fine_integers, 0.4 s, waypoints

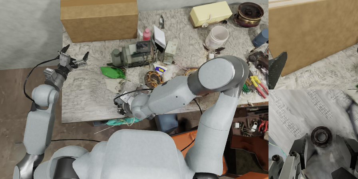R 298 96 15, 20 32 -93, 87 -50 1, 46. L 538 319 182, 92 -28 -26, -29 -96 0, 100. Camera 57 22 1093, 30 1 -95, 8 -100 2
29809,9583,1492,-25221,-14647,-4990,4604,53767,31904,18241,23317,-3469,17876,10040

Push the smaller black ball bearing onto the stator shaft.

29727,9714,1502,-25211,-14582,-4959,33,53767,31904,18241,23317,-3469,17876,10040
